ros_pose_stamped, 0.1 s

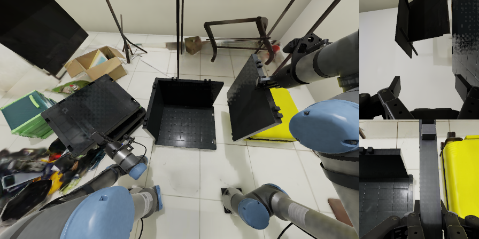R 534 -328 519, 47 -4 -88, -9 -100 0, 26. L 373 466 369, 61 78 16, 6 16 -99, 78. Camera 213 35 865, 42 0 -91, 0 -100 0
right_pose: {position: {x: 0.5339, y: -0.3278, z: 0.5190}, orientation: {x: 0.970, y: -0.042, z: 0.241, w: 0.013}}
right_gripper: {position: 0.0262}
left_pose: {position: {x: 0.3732, y: 0.4659, z: 0.3686}, orientation: {x: -0.606, y: 0.227, z: -0.231, w: 0.727}}
left_gripper: {position: 0.0783}

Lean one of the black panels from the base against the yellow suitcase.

right_pose: {position: {x: 0.5395, y: -0.3418, z: 0.5221}, orientation: {x: 0.970, y: -0.042, z: 0.240, w: 0.013}}
right_gripper: {position: 0.0002}
left_pose: {position: {x: 0.3732, y: 0.4659, z: 0.3686}, orientation: {x: -0.605, y: 0.227, z: -0.230, w: 0.727}}
left_gripper: {position: 0.0786}
